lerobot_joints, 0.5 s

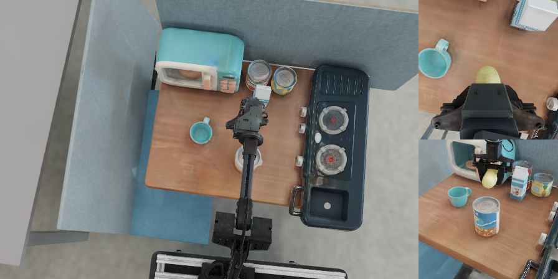R joints -2 20 -5 2 75 -15, 373 -8 119, -3 3 -100, 20 -98 -3, 31. Camera 123 54 1099, 21 2 -98, 10 -100 0
{"j1.pos": -2.2, "j2.pos": 20.1, "j3.pos": -5.3, "j4.pos": 2.5, "j5.pos": 74.9, "j6.pos": -15.0, "grip.pos": 59}

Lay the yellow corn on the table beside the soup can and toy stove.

{"j1.pos": -10.5, "j2.pos": 23.3, "j3.pos": -3.6, "j4.pos": 2.6, "j5.pos": 69.3, "j6.pos": -16.2, "grip.pos": 0}
